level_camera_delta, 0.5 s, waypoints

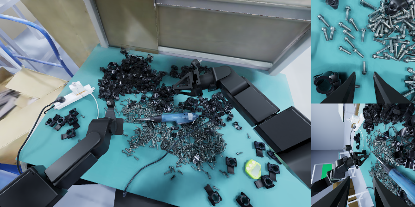R 87 448 322, -92 39 -3, 38 91 14, 38. L -177 598 224, 1 92 38, 100 -1 0, 29. Base. Camera 629, 0 87 49, 100 0 0

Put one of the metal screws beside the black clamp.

R500500500500500500501 L500518504500500500501 B500500500
